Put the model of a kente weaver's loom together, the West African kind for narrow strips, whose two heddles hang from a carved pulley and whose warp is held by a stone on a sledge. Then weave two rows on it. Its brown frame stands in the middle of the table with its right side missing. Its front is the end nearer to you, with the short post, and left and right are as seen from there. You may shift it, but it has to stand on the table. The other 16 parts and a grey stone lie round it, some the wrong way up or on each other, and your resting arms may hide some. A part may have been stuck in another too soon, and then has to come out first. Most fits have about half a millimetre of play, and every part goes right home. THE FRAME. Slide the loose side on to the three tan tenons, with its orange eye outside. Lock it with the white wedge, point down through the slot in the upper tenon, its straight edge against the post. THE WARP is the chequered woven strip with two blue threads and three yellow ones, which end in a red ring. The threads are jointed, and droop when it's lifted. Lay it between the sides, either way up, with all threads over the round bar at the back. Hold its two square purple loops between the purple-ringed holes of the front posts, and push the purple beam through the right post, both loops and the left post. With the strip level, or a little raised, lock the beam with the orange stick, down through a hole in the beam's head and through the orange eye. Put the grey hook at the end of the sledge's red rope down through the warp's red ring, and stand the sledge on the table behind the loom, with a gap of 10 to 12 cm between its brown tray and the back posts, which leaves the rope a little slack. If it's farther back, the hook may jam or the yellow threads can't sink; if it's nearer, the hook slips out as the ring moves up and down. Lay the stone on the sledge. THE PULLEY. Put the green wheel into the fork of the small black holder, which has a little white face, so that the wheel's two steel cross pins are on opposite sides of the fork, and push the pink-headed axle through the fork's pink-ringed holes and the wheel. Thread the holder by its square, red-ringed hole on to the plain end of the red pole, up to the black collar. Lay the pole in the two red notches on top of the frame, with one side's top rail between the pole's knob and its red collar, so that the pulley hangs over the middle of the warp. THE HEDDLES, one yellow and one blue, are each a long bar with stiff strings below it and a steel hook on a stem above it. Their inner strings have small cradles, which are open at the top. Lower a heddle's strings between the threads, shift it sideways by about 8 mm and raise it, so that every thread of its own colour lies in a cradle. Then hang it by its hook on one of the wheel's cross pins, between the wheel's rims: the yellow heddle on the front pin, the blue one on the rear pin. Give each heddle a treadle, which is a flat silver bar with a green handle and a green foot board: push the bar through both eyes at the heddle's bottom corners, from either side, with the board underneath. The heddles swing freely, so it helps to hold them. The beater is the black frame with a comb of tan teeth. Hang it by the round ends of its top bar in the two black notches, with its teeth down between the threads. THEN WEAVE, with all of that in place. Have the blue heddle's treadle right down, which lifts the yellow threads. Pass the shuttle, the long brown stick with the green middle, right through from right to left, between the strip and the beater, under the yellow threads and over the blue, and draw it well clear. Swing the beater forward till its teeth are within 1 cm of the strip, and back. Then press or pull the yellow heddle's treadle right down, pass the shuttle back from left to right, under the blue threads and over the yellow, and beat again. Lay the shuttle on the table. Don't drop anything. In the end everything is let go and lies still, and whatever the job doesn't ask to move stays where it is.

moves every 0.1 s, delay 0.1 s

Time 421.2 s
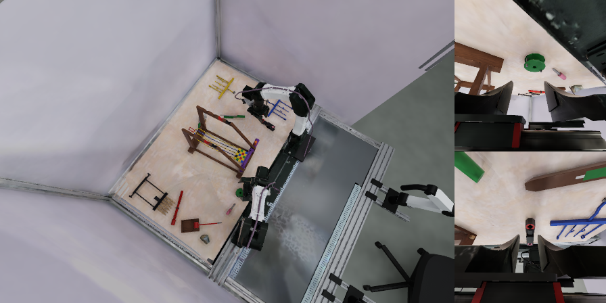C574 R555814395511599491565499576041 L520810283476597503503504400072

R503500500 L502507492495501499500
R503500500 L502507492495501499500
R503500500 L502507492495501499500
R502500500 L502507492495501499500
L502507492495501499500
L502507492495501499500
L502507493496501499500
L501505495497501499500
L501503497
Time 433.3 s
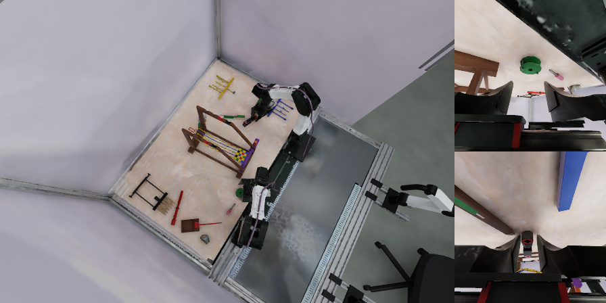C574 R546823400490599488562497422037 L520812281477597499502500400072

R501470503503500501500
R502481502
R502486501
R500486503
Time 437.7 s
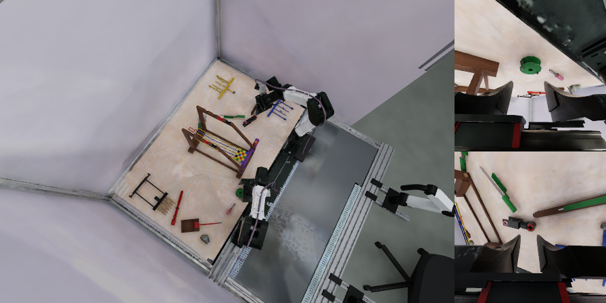C574 R547810405439579499564549559037 L520812281477597499502500400072

R492503496513469514500
R492504495512469514500
R492505494512470514500
R492504494512470514500
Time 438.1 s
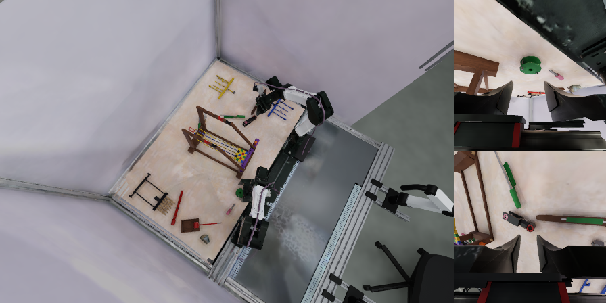C574 R547809404434574493542545578037 L520812281477597499502500400072

R492503494511469515500
R493503493511469514500
R492502494511469514500
R491500494511470515500
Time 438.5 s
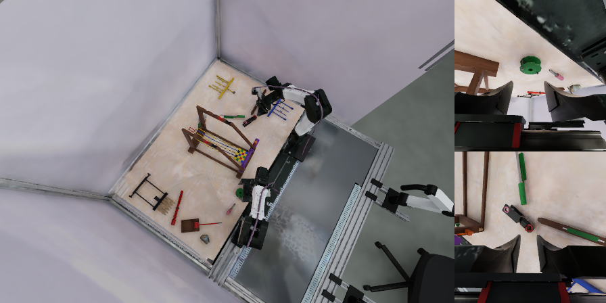C574 R547811404431570483517539591037 L520812281477597499502500400072

R491499494511470516500
R492501494510470515500
R493501493510470515500
R493500493510470515500
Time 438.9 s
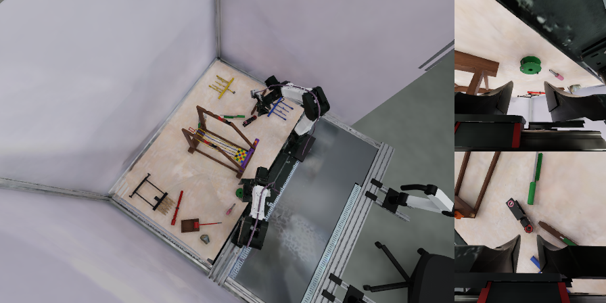C574 R546811403431567473490528596037 L520812281477597499502500400072

R493500492509471516500
R494500491509471516500
R494501490508471515500
R494501490508471515500
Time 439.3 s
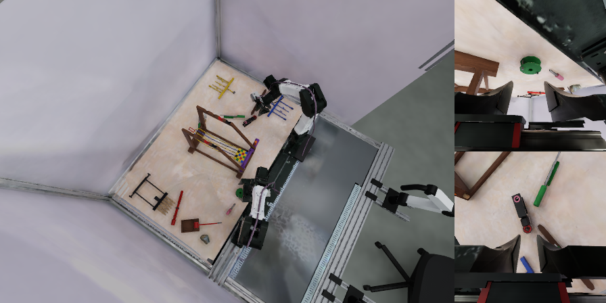C574 R546811403433565464467516593037 L520812281477597499502500400072

R494501490508472515500
R494500490504479513500
R494499489500487510500
R494499490498493508500
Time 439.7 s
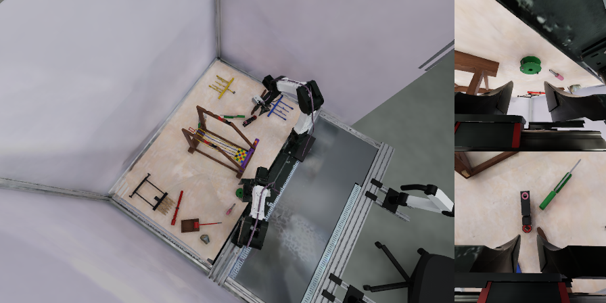C574 R546812403438564455442502582037 L520812281477597499502500400072

R493499491496496506500
R493499492495497506500
R493499492495498505500
R492499493495499505500
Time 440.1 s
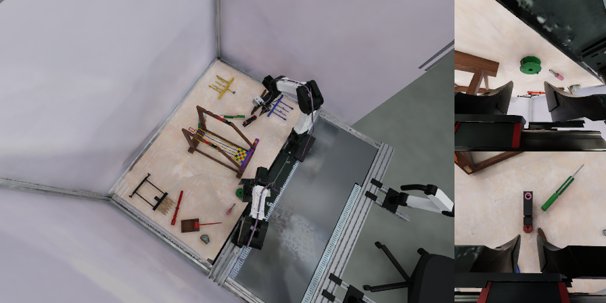C574 R546812402439564454439499579037 L520812281477597499502500400072

R492499493495499505500
R492500493495499505500
R492500494495499505500
R492500494495499505500
R492499494495499505500
R492499493495499505500
R492499493495499505500
R492500493494499505500
R493500494494500505500
R493499494495499505500
R492499493495499505500
R492499493495499505500
R492500493494499505500
R492499493494500505500
R492499493494500505500
R492499493494500505500
R492500493494499505500
R492500493494499505500
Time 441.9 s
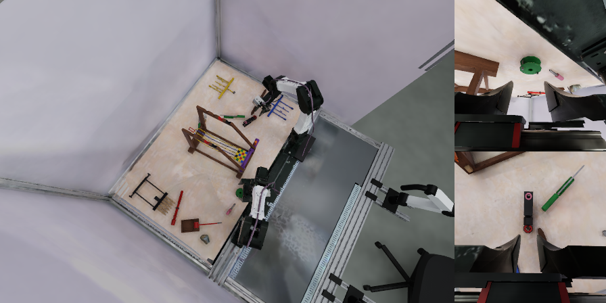C574 R546812402439564453439499579037 L520812281477597499502500400072

R493500494495500504500
R494498495496500504500
R494498495497500504500
R495498496497500504500
R492505493497500503500
R490512491497500503500
R488517490497500503500
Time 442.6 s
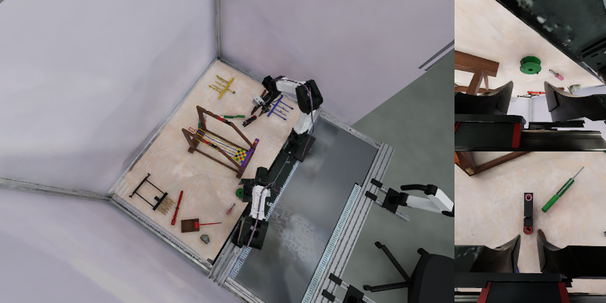C574 R546812402438562453439499579037 L520812281477597499502500400072

R489520487496500502500
R489519487496500502500
R491514489496500502500
R492512490496500502500
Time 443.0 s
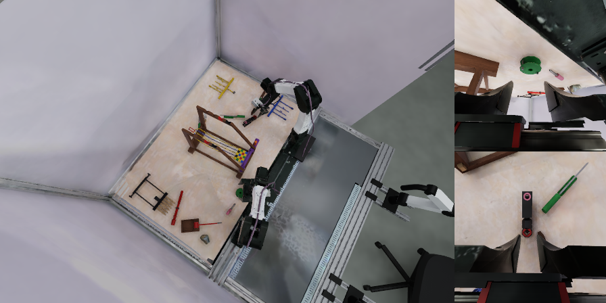C574 R544816401438563453439499579037 L520812281477597499502500400072

R492512489496500502500
R493514487495500501500
R493515486495500501500
R493515487496500501500
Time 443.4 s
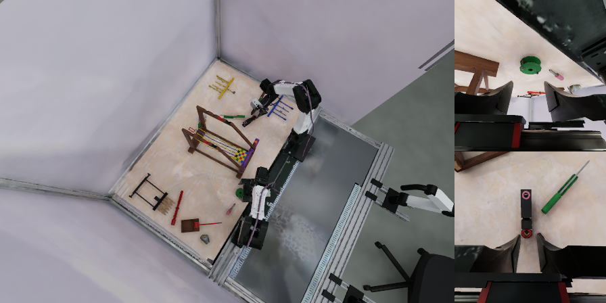C574 R543819401437563454440499580037 L520812281477597499502500400072

R494512488496500502500
R495509489496499502500
R496506490496499502500
R496506489496499501500
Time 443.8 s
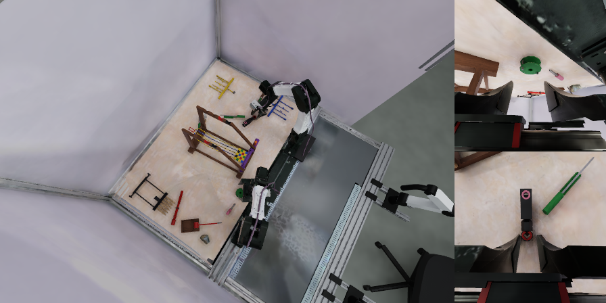C574 R543820400437563454440499580037 L520812281477597499502500400072

R496505489496499501500
R496505489496499502500
R497505489496499502500
R497505489496499501500
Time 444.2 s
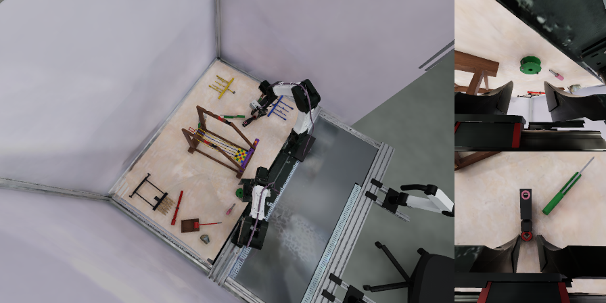C574 R542821400437563454440499580037 L520812281477597499502500400072

R497505489496499501500
R497505489496499501500
R497505489496499501500
R497505489496499501500
R497505489496499501500
R497505489496499502500
R497505489496499502500
R498505489496499501500
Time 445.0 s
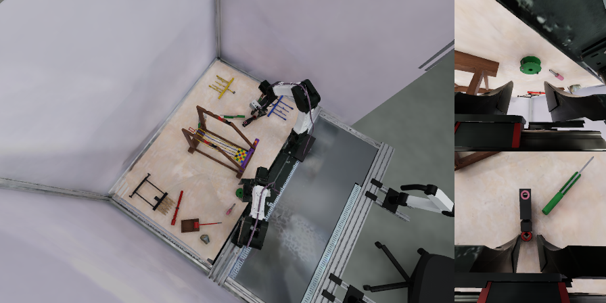C574 R542821400437563454440499580037 L520812281477597499502500400072

R498505489496498501500
R498505489496498501500
R497505489496499502500
R497504490496499502500
R497505490496499502500
R497505489496498501500
R497504489496498502500
R497504489496499502500
R497505490496499502500
R497505490496499502500
R497504489496498502500
R498505489496498501500
R497505489496499501500
R497505490496499502500
R497505490496499502500
R497505489496498502500
R498504489496498501500
R498505489496499501500
R497504490496499502500
R497505490496499502500
R497505489496498502500
R497504489496498502500
R497504489496499502500
R497505490496499502500
R497504490496499502500
R497504489496498502500
R497504489496498502500
R497504489496499502500
R497505490496499502500
R497504490496499502500
R497504489496498502500
R497504489496498502500
R497504489496499502500
R497505490496499502500
R497505490496499502500
R497504489496498502500
R498504489496498501462
R497504489496499502462
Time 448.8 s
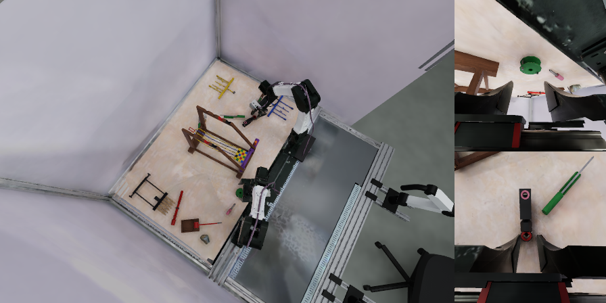C574 R542821400437563454440499580031 L520812281477597499502500400072

R497505490496499502475
R497505490496499502475
R497504489496498502475
R497505489496498501490
R497504489496499501490
R497505490496499502490
R497504490496498502490
R497504490496498502490
R497505490496499502490
R497505490496499502490
R497505490496499502490
R497504489496498502490
R497504489496498501490
R497504489496498502490
R497504490496499502490
R497505490496499502490
R497505490496499502490
R497505490496498502490
R497505489496498502490
R497504489496498502490
R497504490496499502490
R497504490496499502490
R497505490496499502490
R497505490496498502490
R497504490496498502490
R497504489496499502490
R497504490496499502490
R497504490496499502490
R497505489496498502515
R497505490496498502515
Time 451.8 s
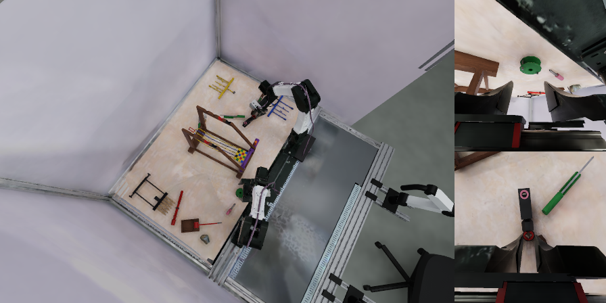C574 R542821400437563454440499580025 L520812281477597499502500400072

R497504490496498502514
R497504490496499502500
R497504490496499502500
R497504490496499502500
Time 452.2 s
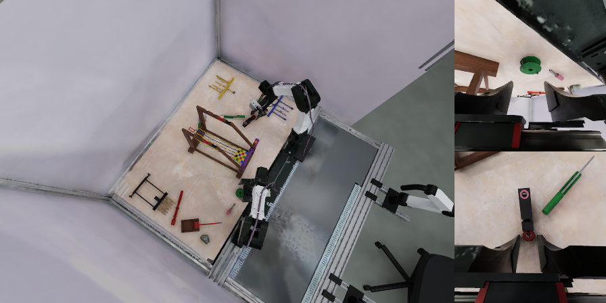C574 R542821400437563454440499580039 L520812281477597499502500400072

R497504490496499502500
R497504490496498502500
R497504490496498502500
R497504490496499502500
R497504490496499502500
R497504490496499502500
R497504490497498502500
R497504490496498502500
R497504490496499502500
R497504490496499502500
R497504490496499502500
R497504490497498502500
R497504490496498502500
R497504490496499502500
R497504490496499502500
R497504490496499502500
R497504490497498502500
R497504490496498502500
R497504490496499502500
R497504490496499502500
R497504490496499502500
R497504490497498502500
R497504490496498502500
R497504490496499502500
R497504490496499502500
R497504490496499502500
R495504488496495503500
R493504486495492503500
R491504484495489504500
R489503483494488505500
R492503483495490504500
R494503485495493503500
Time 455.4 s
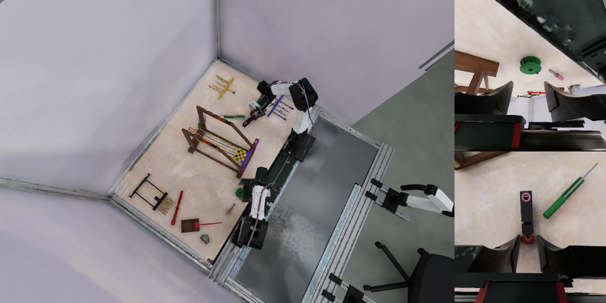C574 R541821399439561449435499576039 L520812281477597499502500400072

R496503487496495502500
R497503488496496502500
R497503489496497502500
R497503489496497501500
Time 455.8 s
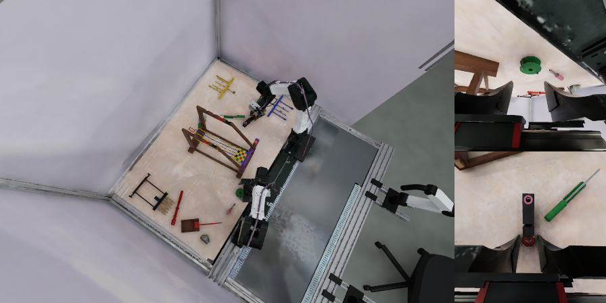C574 R540821398440560447433499574039 L520812281477597499502500400072

R497503489496498501500
R497503489496498501500
R497503489496498501500
R497503489496498501500
R497504489496498501500
R498503490496498501500
R499503493497499501500
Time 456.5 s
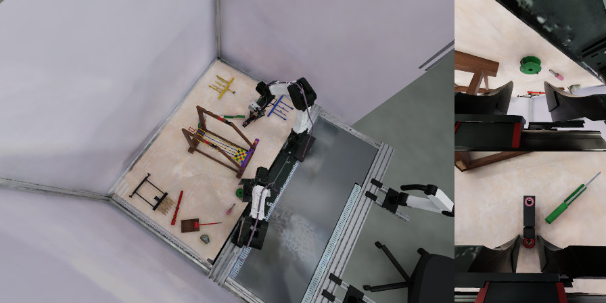C574 R540821397441559446432499573039 L520812281477597499502500400072

R500503494
R500503495
R500503495
R500503495
R500503495
R500503495
R500503495
R501503496
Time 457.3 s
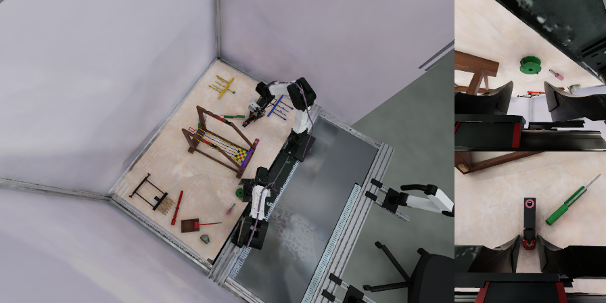C574 R539821397440558445432500573039 L520812281477597499502500400072

R502503497
R502503497
R502504497
R502503498
R502503498
R502504498
R502503498
R502503498
R502503498
R502503498
R502504498
R502503498
R503503499
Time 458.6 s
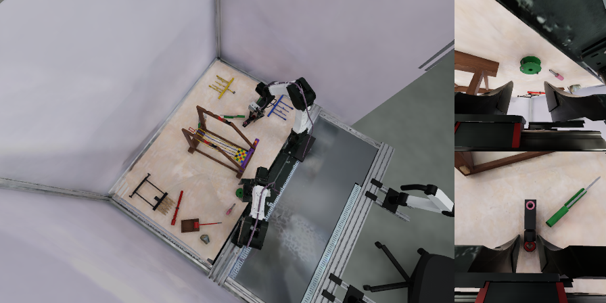C574 R539821396440557444432499573039 L520812281477597499502500400072

R503503499
R503503499
R503503499
R503504499
R503503499
R503503499
R503503499
R503503500
R503503500
R503503499
R503503499
R503503500
R503503500
R503503499
R503503500
R503503500
R503503499
R503503499
R504503502501500497500
R505503505502500496500
R506503507503500495500
R507502509504500494500
R507502509504500494500
R507502509504500494500
R506502509503500494500
R506502509503500495500
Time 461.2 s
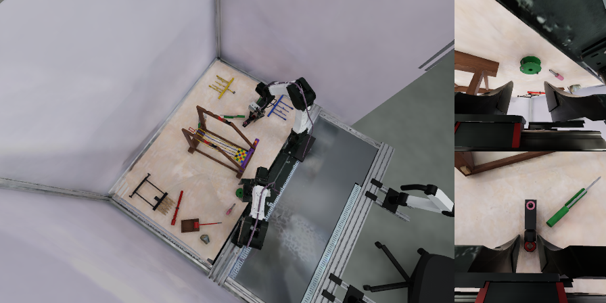C574 R539821396440557444432500573039 L520812281477597499502500400072

R505502508503500495500
R505502507503500497500
R504502507503501497500
R504502507503501497500
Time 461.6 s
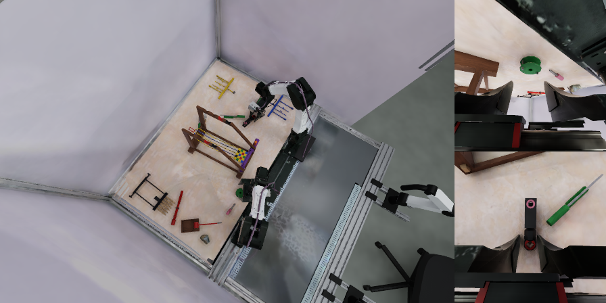C574 R539821396441558444431501573039 L520812281477597499502500400072

R504502507503501497500
R504502507503501497500
R504502507503501497500
R504502507503501497500
R504502507503501497500
R504502507503501497500
R504502507502501497500
R503502506502500498500
R503502505502500498500
R502502504
R501502504
R501502504
R501502503
R501502503
R501502503
R502502504
R501502504
R501502504
R501502503
R501502503
R501502503
R501502504
R501502504
R501502503
R502501504502500499461
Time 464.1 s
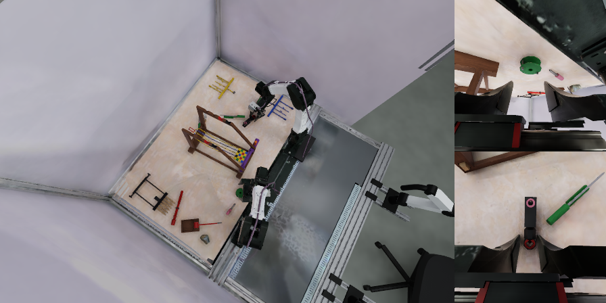C574 R540821397442559444431501572039 L520812281477597499502500400072

R503501505502500499461
R504501503500500499475
R504501502500500499475
R504501502500501499475
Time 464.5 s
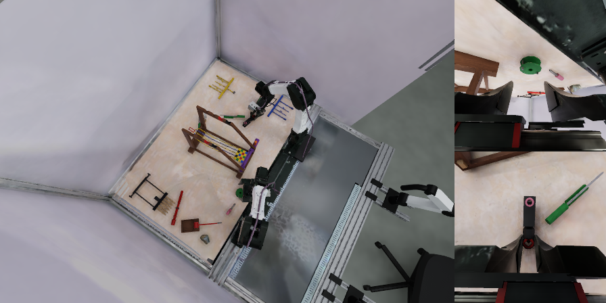C574 R540821398442560445431500572025 L520812281477597499502500400072

R503501502
R503501502
R503501502
R503501502
R503501502
R503501502
R503501501
R502501501
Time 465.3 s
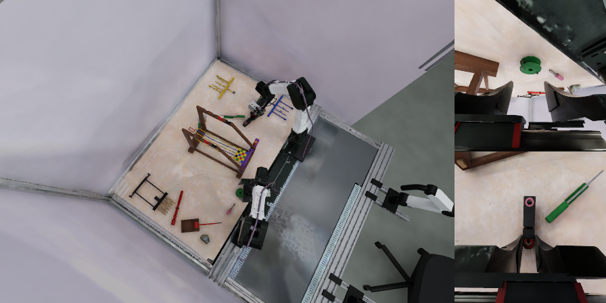C574 R540821398442560445431500573025 L520812281477597499502500400072

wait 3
L500508499500501501500
L499517498
L499524497500502502500
L499525498
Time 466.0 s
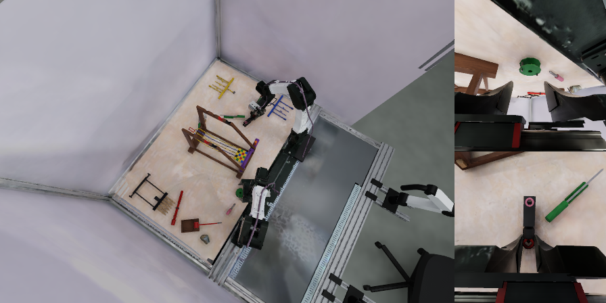C574 R540821398442561445432500573025 L520814280477597499502499400072

L500521501501502502500
L500513505
L499511504
L499510503
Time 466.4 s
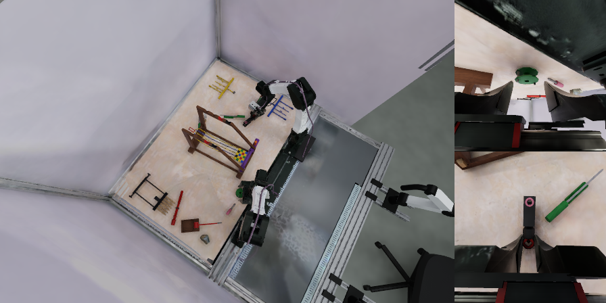C574 R540821398442561445432500573025 L521820279477597498500498400072

L498512501500501502500
L498512500500502503500
L498512500500502503500
L498511500
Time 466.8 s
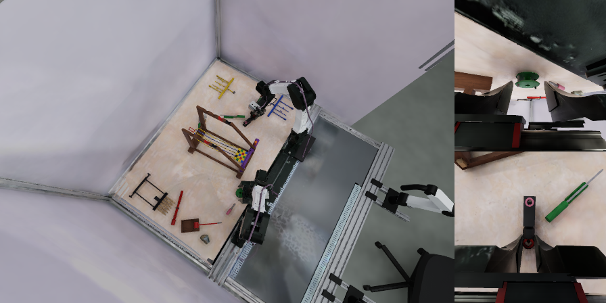C574 R540821398442561445431500573025 L520823279476597498500498400072

L498508501
L498505501
L498503501
L498502500
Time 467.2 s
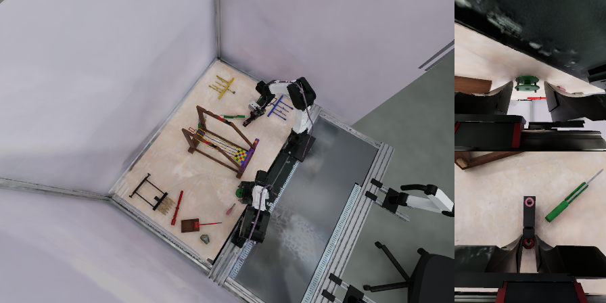C574 R540821398442561445431500573025 L520824279475597499500498400072

L498502500
L498502499
L498502499
L498502499
L498502499
L498502499
L498502500
L499502500
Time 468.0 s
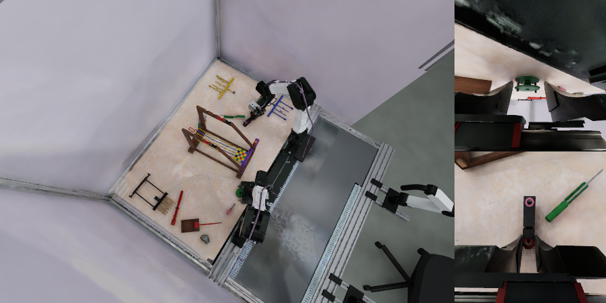C574 R540821398442561445431500573025 L520824279475597499499499400072

hold
hold
L500501500500500500460
L500501500500500500460
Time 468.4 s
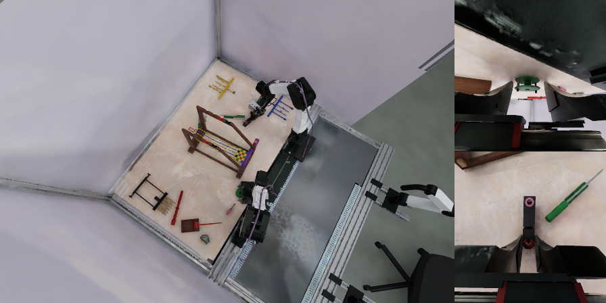C574 R540821398442561445431500573025 L520825279474596499499499400066

L500501499499500500460
L500501498499500500460
L500501498499500500460
L500501498499500499460
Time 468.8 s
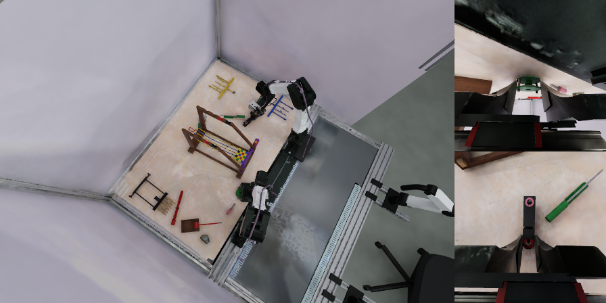C574 R540821398442561445431500573025 L520825280474596500499499400054

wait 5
R505486494 L503486499499503500490
R509471490 L506472499499505500490
R515460483500498499490 L511461499499510500490
R517451476499497502490 L517453502501514499490
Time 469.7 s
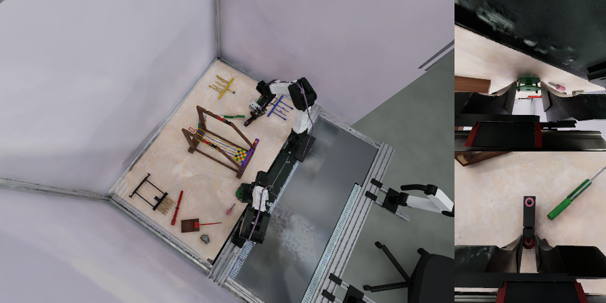C574 R543820398445564446431501572025 L520822278473596499496498400054

R518453467498495504490 L523455502501519499490
R521460460497493505490 L524460498499522500490
R525471454497491505490 L525465496498524501490
R525478453497490505490 L525467497498524501490
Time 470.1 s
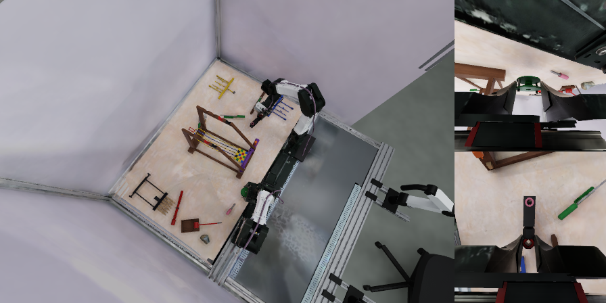C574 R551811392450568446427501569025 L528811279475597506477500403054

R516482464497492506490 L518474499499518500490
R513484464498492506490 L519474500500518500490
R512486462498492506490 L521473500500519500490
R509487465498493506490 L519475501501517499490
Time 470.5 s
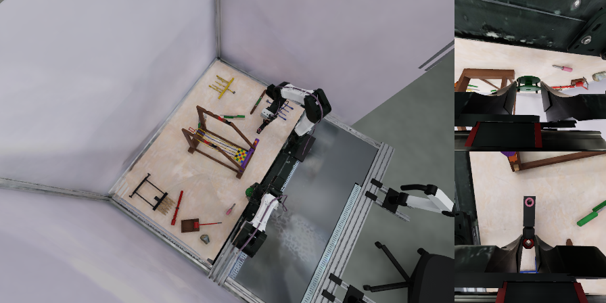C574 R559809382456569442422502562025 L534805278476597509457498410054

R508483462498493506490 L522473502501518499490
R506481458498491506490 L522471501501519499490
R503483462497493506490 L518475501501516499490
R502477459496493505490 L521473501501518499490
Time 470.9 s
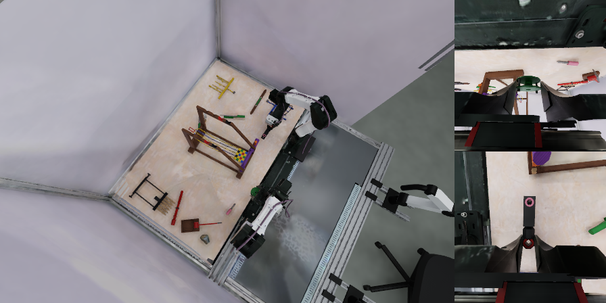C574 R565808374461571442417500556025 L541800278478597513440498420054

R500473457495494503490 L521472500501520499490
R498476462494496503490 L518475501501516499490
R498471459493497501490 L521474501501518498490
R497467459492499500490 L520474501501518498490
